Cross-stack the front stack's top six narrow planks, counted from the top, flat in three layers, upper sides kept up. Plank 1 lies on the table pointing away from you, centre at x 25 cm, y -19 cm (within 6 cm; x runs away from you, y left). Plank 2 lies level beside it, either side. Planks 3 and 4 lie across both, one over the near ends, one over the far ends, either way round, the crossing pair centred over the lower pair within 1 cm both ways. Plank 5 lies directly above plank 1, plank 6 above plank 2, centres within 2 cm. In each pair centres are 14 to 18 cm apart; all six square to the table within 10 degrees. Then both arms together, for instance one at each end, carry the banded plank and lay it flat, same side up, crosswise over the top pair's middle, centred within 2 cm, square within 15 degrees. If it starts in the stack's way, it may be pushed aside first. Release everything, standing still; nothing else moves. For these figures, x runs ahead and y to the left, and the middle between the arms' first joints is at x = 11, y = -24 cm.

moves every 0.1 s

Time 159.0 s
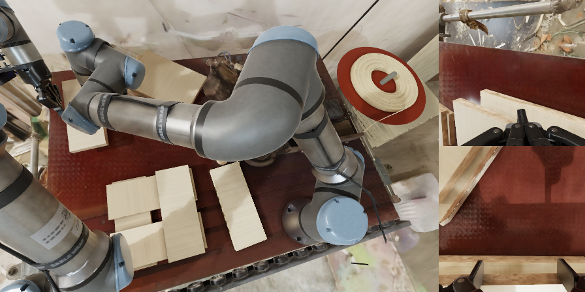C569 R411675345484598494532499405088 L380670335523581446473559576000

R505492477 L516497483
R505492477 L516497483500501499500
R505492477 L517497483
R506492476 L517497482
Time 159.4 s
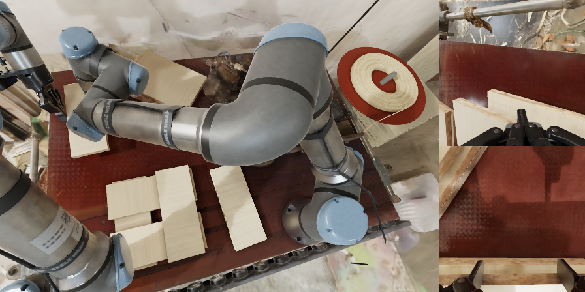C569 R413675341484598494532499405088 L383670331523581446474559576000

R506491475 L517496481
R506491474500500502500 L518496480
R505491477 L516496482
R505492476 L516497482
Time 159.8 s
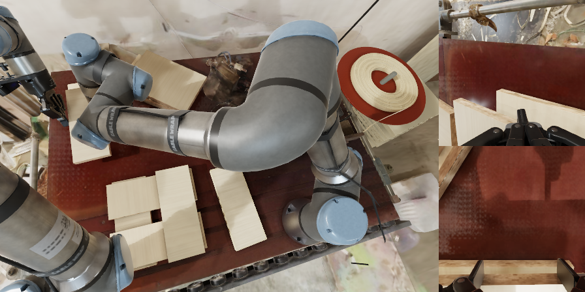C569 R416675336484598494531499405088 L386669326523581445474559576000

R505492476 L516497482
R506492476500501502500 L517497481501501499500
R506492475 L517497481
R507492475 L518497481
